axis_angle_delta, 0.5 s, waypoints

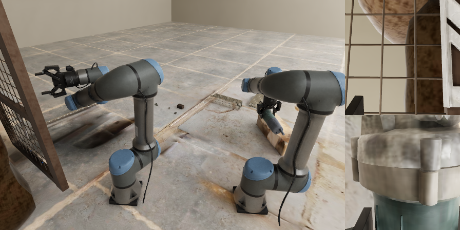R 489 -495 202, 9 -12 -99, 14 -98 13, 71. L 150 698 524, -54 84 0, -1 -1 -100, 87. Camera -706 17 900, 86 6 -51, 8 -100 0

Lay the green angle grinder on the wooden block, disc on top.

right position: 6.4 -9.9 -2.4; rotation: -0.99 -0.14 -0.01 32.8; gripper: 3.1
left position: 0.0 0.0 0.0; rotation: 0.77 -0.64 0.00 0.1; gripper: 8.7
